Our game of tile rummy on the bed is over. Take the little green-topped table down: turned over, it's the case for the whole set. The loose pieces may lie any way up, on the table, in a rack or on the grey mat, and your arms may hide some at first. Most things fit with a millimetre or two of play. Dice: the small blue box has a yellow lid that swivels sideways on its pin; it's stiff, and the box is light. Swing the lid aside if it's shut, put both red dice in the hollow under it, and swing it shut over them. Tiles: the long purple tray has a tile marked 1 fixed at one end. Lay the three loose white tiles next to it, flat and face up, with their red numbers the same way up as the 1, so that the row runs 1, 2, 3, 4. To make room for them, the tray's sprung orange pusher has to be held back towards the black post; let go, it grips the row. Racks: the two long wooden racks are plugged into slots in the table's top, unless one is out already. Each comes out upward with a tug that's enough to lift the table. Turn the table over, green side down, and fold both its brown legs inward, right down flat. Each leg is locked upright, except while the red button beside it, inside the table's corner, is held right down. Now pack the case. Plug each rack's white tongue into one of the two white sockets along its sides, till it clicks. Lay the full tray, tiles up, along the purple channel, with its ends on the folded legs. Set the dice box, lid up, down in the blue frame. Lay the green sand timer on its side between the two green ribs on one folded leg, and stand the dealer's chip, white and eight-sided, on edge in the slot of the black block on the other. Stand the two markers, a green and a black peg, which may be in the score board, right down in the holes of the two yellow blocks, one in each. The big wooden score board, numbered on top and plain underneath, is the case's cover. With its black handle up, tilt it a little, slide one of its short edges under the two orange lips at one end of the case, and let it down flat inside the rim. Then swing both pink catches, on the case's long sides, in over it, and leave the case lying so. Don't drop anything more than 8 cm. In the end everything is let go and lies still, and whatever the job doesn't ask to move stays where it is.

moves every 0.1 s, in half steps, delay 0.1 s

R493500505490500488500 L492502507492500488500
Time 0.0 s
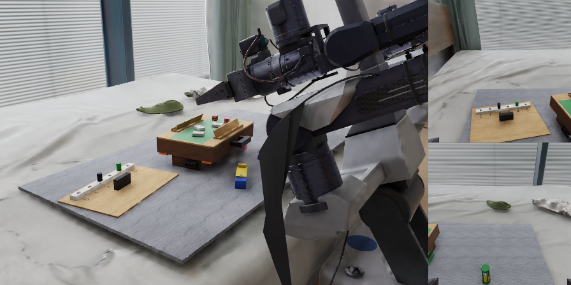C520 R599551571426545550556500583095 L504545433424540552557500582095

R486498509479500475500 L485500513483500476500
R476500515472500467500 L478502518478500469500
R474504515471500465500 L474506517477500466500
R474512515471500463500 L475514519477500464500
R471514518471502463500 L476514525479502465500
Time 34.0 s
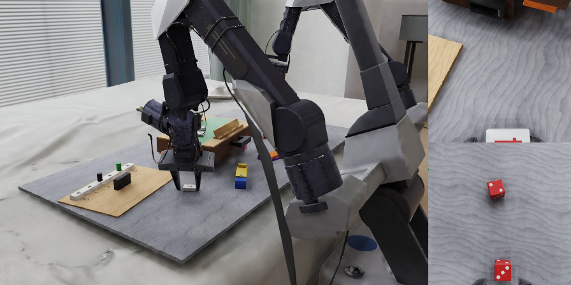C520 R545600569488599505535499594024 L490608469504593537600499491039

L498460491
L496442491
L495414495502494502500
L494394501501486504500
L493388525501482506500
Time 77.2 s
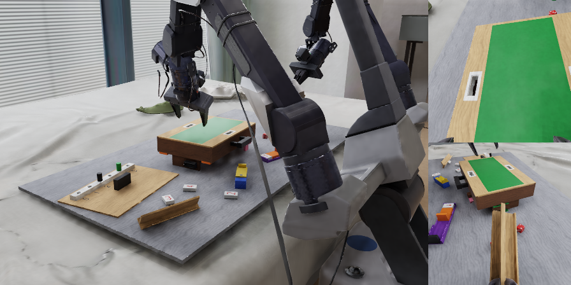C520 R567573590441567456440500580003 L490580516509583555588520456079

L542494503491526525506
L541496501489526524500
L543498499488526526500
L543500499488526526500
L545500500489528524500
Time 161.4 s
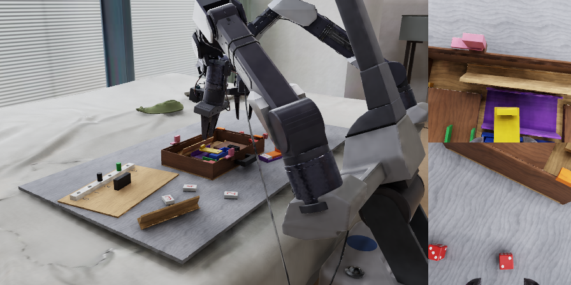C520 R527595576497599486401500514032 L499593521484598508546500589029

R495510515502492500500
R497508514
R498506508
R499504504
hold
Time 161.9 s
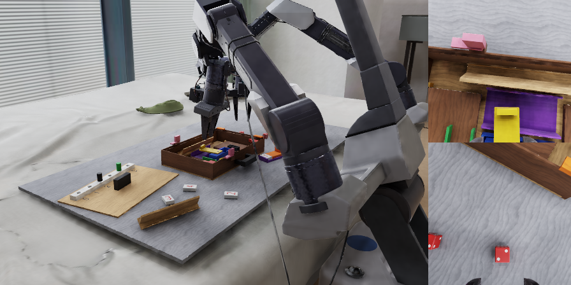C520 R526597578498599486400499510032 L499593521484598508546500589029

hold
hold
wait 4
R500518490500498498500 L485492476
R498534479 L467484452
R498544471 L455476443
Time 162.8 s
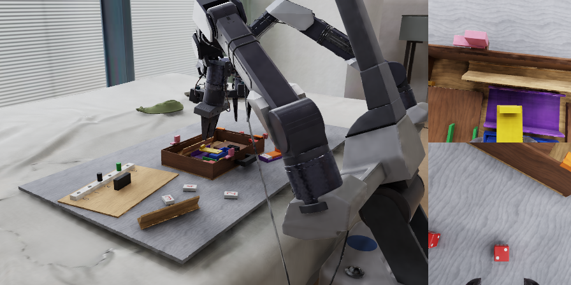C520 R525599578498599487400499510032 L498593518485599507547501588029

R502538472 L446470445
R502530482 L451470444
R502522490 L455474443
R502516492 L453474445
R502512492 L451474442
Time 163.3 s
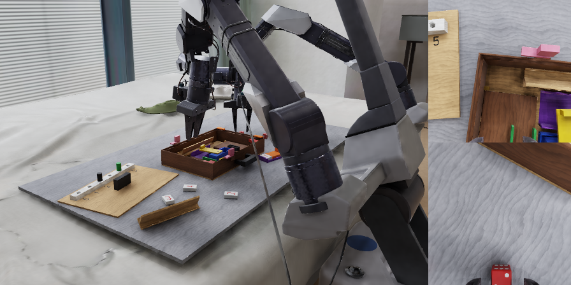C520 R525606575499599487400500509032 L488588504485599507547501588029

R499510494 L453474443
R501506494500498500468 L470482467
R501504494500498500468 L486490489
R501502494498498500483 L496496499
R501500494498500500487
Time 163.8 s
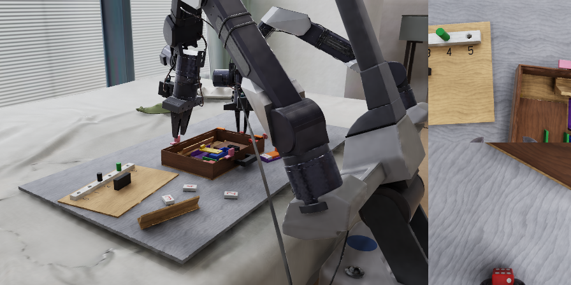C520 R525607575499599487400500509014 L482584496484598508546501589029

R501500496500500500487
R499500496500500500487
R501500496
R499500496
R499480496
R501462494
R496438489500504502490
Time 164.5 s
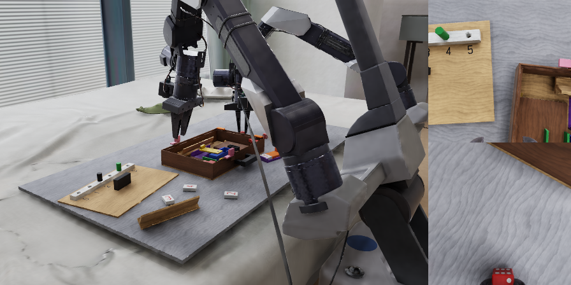C520 R527607575501599487400502508014 L482584496484598508546500589029

R487418485501510504490
R485420484501510504490
R480446461501514504490
R477472438499518504490
R477482425497514503490
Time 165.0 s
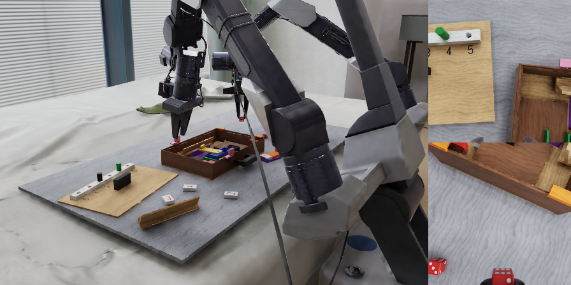C520 R524593570499599488402501520014 L482584496484598508546500589029

R480490424500512502490
R480496424500514500490
R480500424498514502490
R480504422498514502490
R478500422500514500490
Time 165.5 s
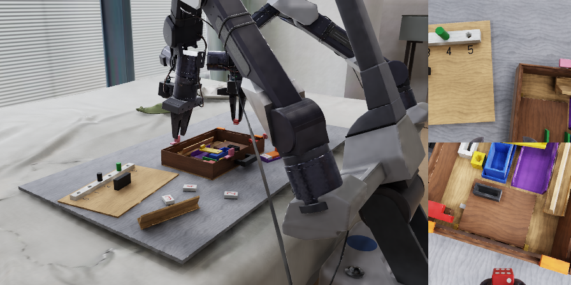C520 R520591553496599488406501535014 L482584496484598508546500589029

R478500424500512500490
R480500422498512502490
R482504422498514500490
R482502424500514500490
R488502450500506500490
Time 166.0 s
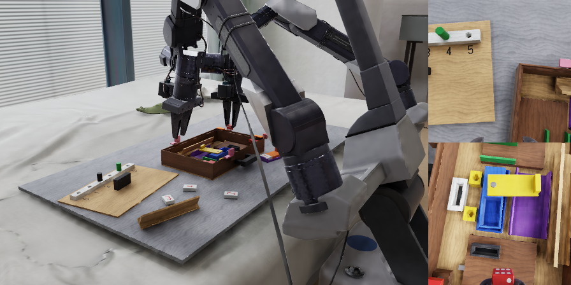C520 R514591537494599489413500550014 L482584496484598508546500589029

R494514462498504500490
R493520468500510500490
R493522468500510500490
R495518466498506502490
R494514472500504502490
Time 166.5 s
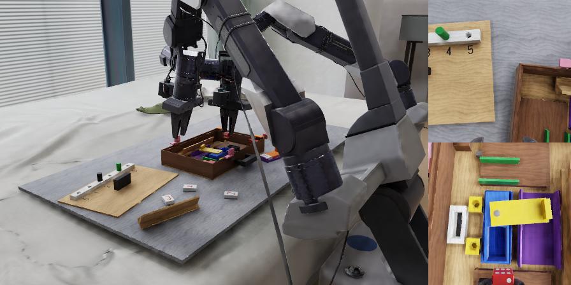C520 R512594529493599489417500556014 L482584496484598508546500589029

R494510478500504500490
R499508484
R500508490
R501512494
R501514494
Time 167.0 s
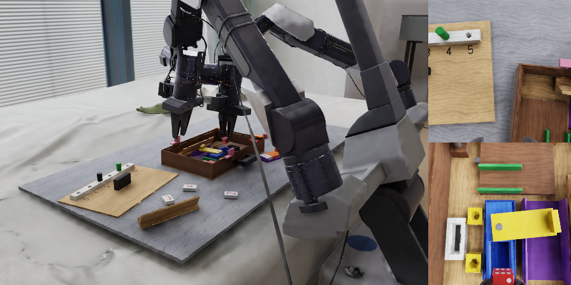C520 R511597526493599489418500558014 L482584496484598508546500589029

R501516496
R503512497
R503506497
R503502497
hold
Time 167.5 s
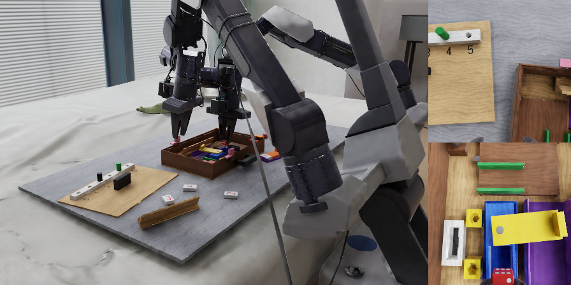C520 R511599525492599489418500558014 L482584496484598508546500589029

hold
R500504498
R502510498
R502514500
R504516501
R500514500
R505512503
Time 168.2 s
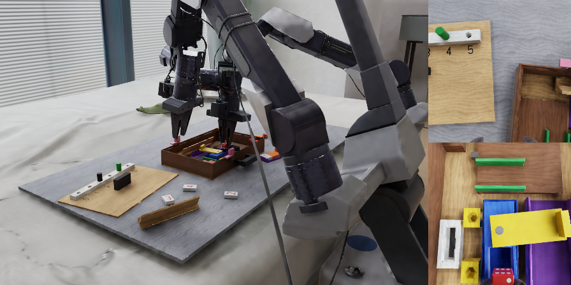C520 R511601525492599489419500558014 L482584496484598508546500589029

R507508508
R507504508
R501500504
R501500504
R501500504
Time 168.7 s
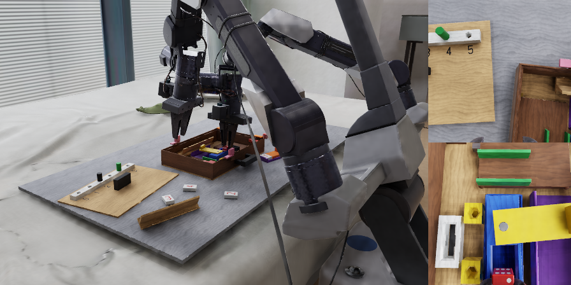C520 R512603525493599489418500558014 L482584496484598508546500589029

hold
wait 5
R500500500500500500514
R500500500500500500509
R500500500500500500506
hold
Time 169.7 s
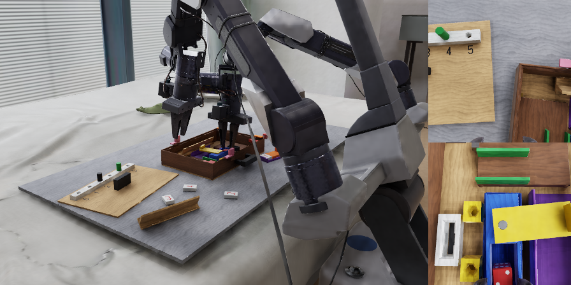C520 R512603526493599489418501558023 L482584496484598508546500589029

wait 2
R502490500
R502480500
R500456502
R498436502
R509430524497496505509
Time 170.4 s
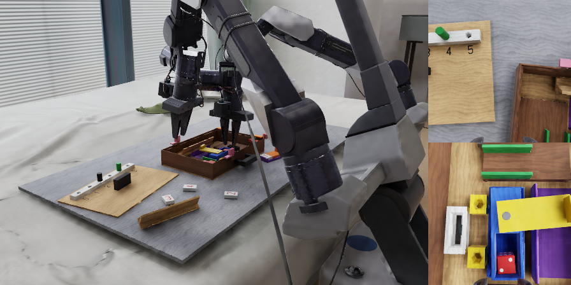C520 R514599527495599490418502557023 L482584496484598508546500589029

R528432543494490509509
R542452560494492507505
R540472570495496505500
R539484568495494505500
R539490566497494503500
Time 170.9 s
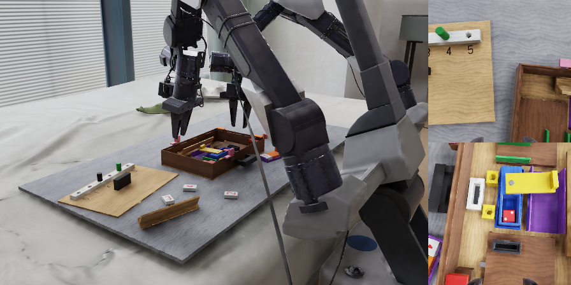C520 R522590538493599485414501550031 L482584496484598508546500589029

R541490566497496503500
R539490566495496505500
R541490566497496505500
R541490566497496503500
R542490562497494503500
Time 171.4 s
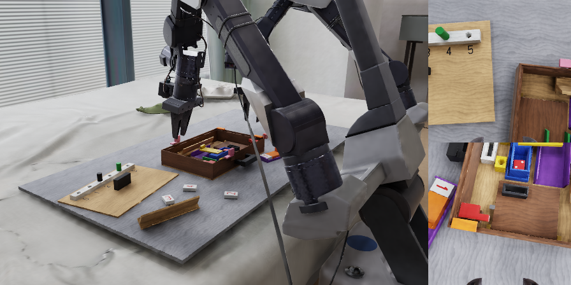C520 R533590554493598481410502544031 L482584496484598508546500589029

R539494566497494505500
R540496562497496503500
R535496557497498503500
R524496540
R514508528500500502500
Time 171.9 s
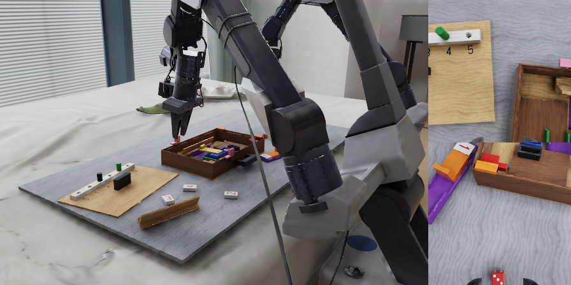C520 R543590568492597478408501538031 L482584496484598508546500589029

R509520516498496502500
R508524512
R506524510
R505520505498498500500
R505518505
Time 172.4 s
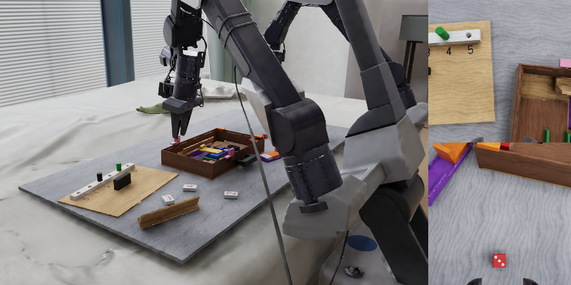C520 R545593572491597477407500536031 L482584496484598508546500589029

R505516505
R503516505498498502500
R503516503
R503512503
R500506500
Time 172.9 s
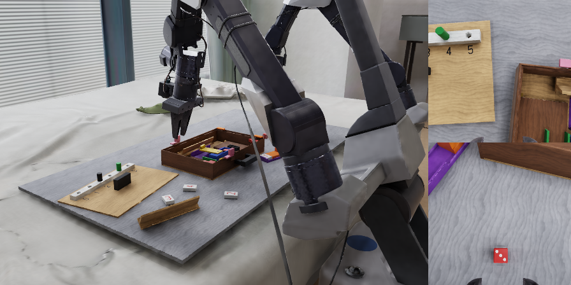C520 R546597574491597476406500535031 L482584496484598508546500589029

hold
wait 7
R494524482
R487546466
R495550466
R503544476
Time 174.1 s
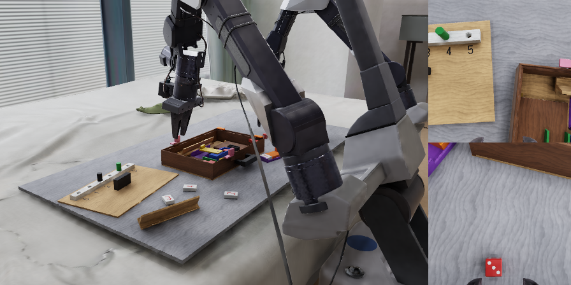C520 R544602571489596476406498535031 L482584496484598508546500589029

R504528491
R503516495
R503508497500498498470
R501502496500498498470
R501500496500500500483
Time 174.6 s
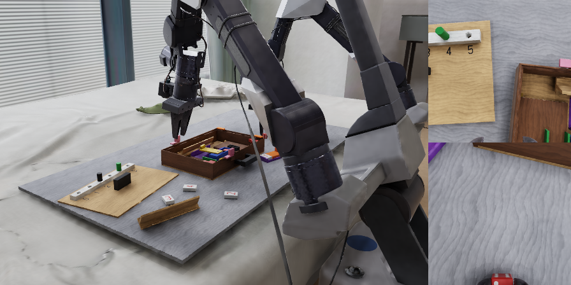C520 R544607569490596475406500535016 L482584496484598508546500589029

R501500496500500500487
R500500498500500500487
R500500498500500500487
R500480498
R500460498
R493428492500502500490
R484402490502506502490
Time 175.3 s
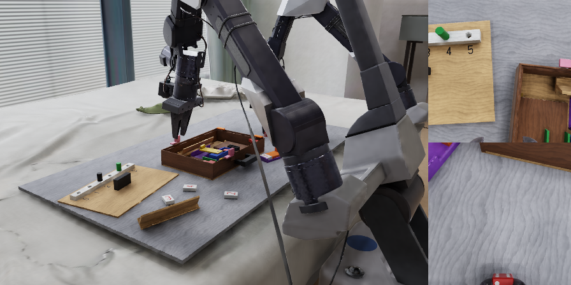C520 R546604568493596474406502535014 L482584496484598508546500589029

R464422470503508505490
R451454451503508507490
R457480444499504504490
R461494442500504500490
R458500440500506500490
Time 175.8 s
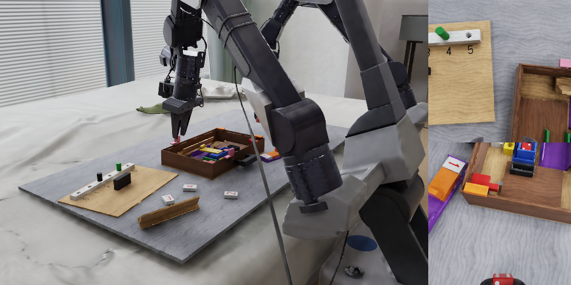C520 R537591560489597476409499542014 L482584496484598508546500589029

R460500440498504500490
R460500440500504500490
R458502440500506500490
R462502439
R462504441500504498490
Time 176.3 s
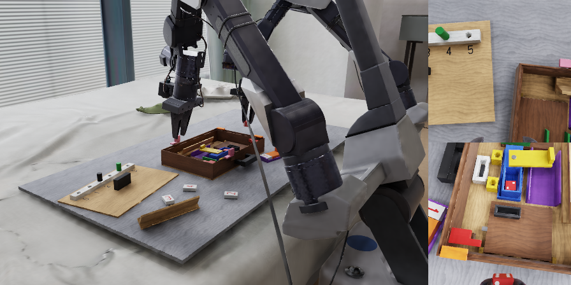C520 R527591546487596477412499548014 L482584496484598508546500589029

R458502440500506498490
R460502440500504500490
R462504439500506500490
R462504439500506498490
R462504441498504498490
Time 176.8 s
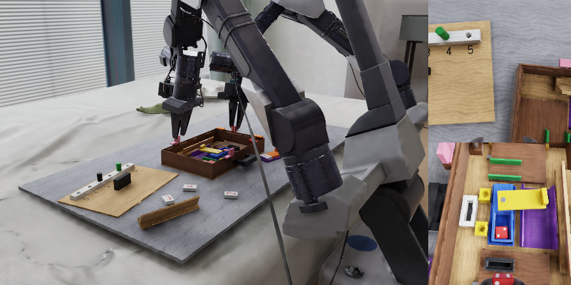C520 R517591533485596478416499554014 L482584496484598508546500589029

R470516450498504500490
R479526465
R487526475502502498490
R488520479502504498490
R490514479
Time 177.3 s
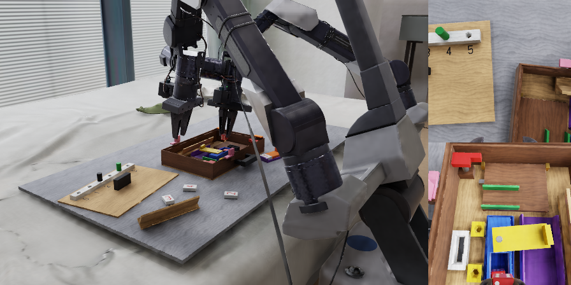C520 R510594524485596478418500557014 L482584496484598508546500589029

R493512484
R498514491
R501514496
R500516498
R500516500
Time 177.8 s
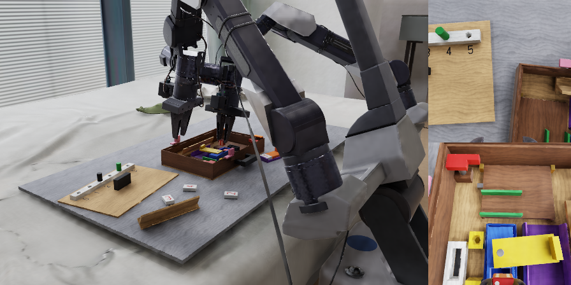C520 R509597522485596478418500557014 L482584496484598508546500589029

R502510500
R504506501
hold
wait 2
R505504505
R507508508
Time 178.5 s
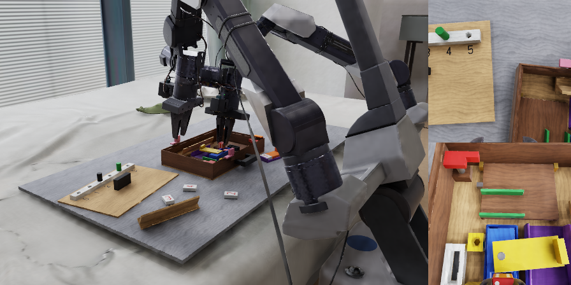C520 R509599521485596479418500557014 L482584496484598508546500589029

R505510507
R501510506
R494506499
R493504494
R495506495
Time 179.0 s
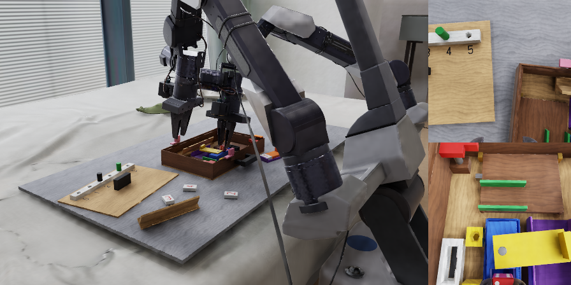C520 R509601522485597479418500557014 L482584496484598508546500589029

R500508498
R502504500
hold
hold
hold
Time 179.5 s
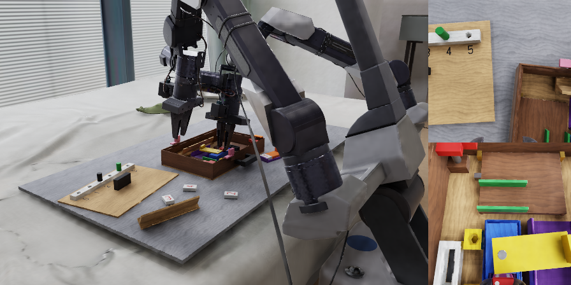C520 R509602521485597479418500557014 L482584496484598508546500589029

hold
R498498500500502500514
R498500500500502500509
R500500500500500500506
hold
hold
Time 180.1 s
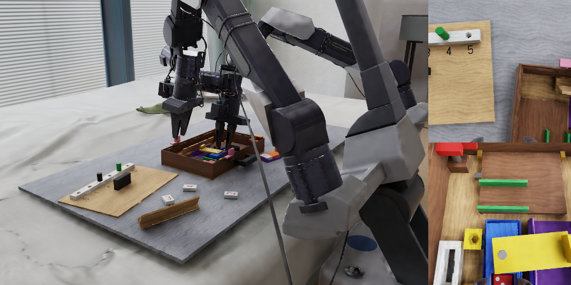C520 R509602521485597479418500557023 L482584496484598508546500589029

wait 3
R500488502
R500478502
R503458505
R501438506
R512444527 L516508522
R527460547 L531516544500502500500
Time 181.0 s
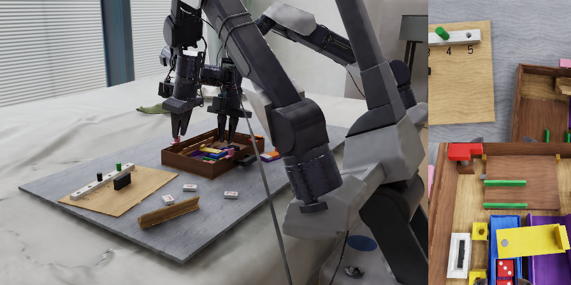C520 R511596523486597479418501557023 L482584496484598508546500589029

R544472563 L545522559
R528482549 L533518538
R523478546 L533518536
R530480550 L536520543498502500500
R546480563 L545520559
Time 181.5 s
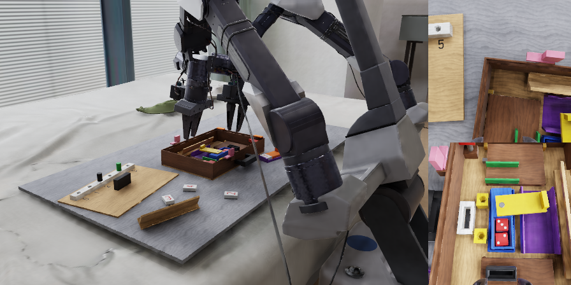C520 R518592534486597479418500557023 L488588506484598508546500589029

R524482548 L535520536
R525478546 L533520536498506498500
R532480550 L535520545
R542480560 L541518556
R527482547 L537520535
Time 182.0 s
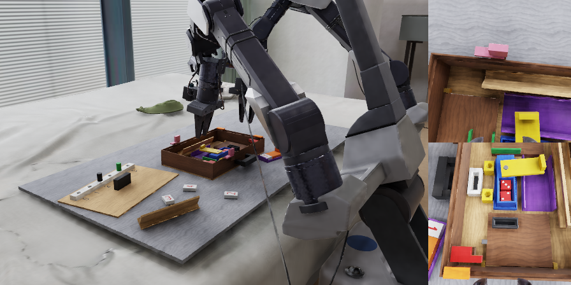C520 R527589546487597479418501557023 L496591518485598509548499588029

R521484535 L519514514
R520488531 L505506503
R519490533
R514490528
R514492521
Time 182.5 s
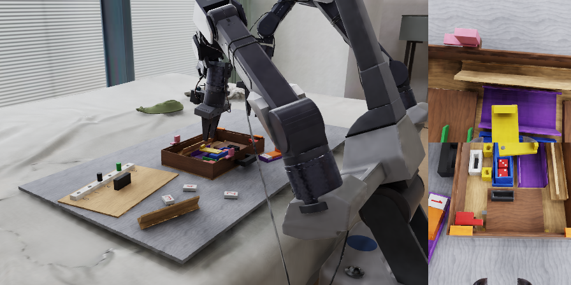C520 R532586554486597479418500557023 L500594521486599508549500587029

R513492517
R511494515
R509494514
R512494513
R511494515
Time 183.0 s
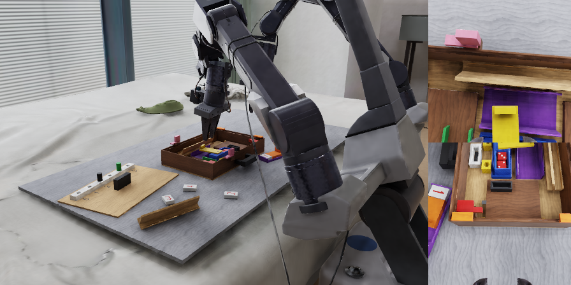C520 R535585558485597479418500558023 L499594521485599508549500587029

R506496510
R503496505
hold
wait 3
L487518505
L473538512
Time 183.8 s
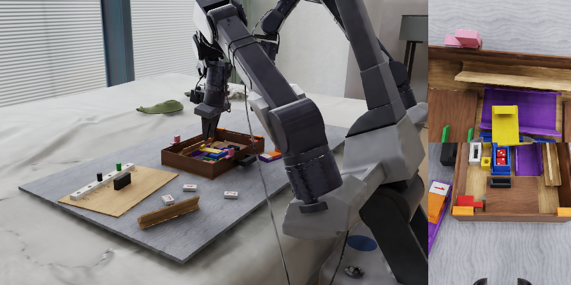C520 R535584559485597479418500558023 L499594521485599509549500587029

L474546509
L485546501
L496526499498500500471
L498510500500500500471
L496504499500500500482
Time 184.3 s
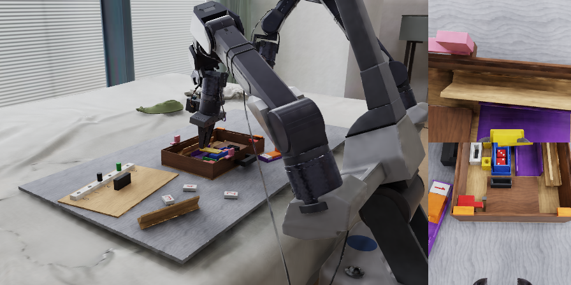C520 R536584559485597479418500558023 L496601523485599508549500587019

L496502499500500500482
L496502499500500500482
L500504502500516500490
L504504509500530500490
L506502511500534500490
L508502512500536500490
L510504510500536500490
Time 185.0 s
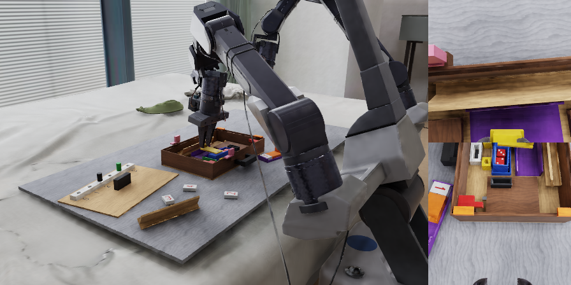C520 R536584559485597479418500558023 L497601524487599511566500575019

L512504511500536500490
L512502509500536500490
L512502509500536500490
L513504507500536500490
L513504507500536500490
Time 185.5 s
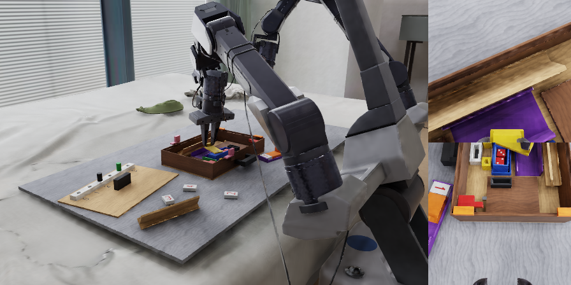C520 R536584559485597479418500558023 L500601527492599515587500550019

L513504507500538500490
L515504505500538502490
L516504503500536502490
L516502503500536500490
L513502505500536500490
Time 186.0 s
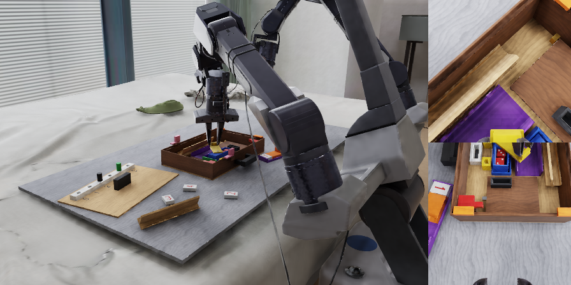C520 R536584559485597479418500558023 L504601528497599517598500518019

L514502501500536500490
L515502499500536500490
L516502499500536500490
L515502499500536500490
L515502497500538500490
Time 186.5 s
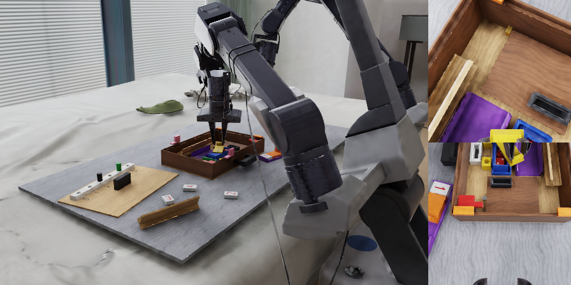C520 R536584559485597479418500558023 L508601528503599517599500484019

L515502497500538500490
L515504495500536500490
L515504495500536500490
L514502493500536500490
L514502493500536500490
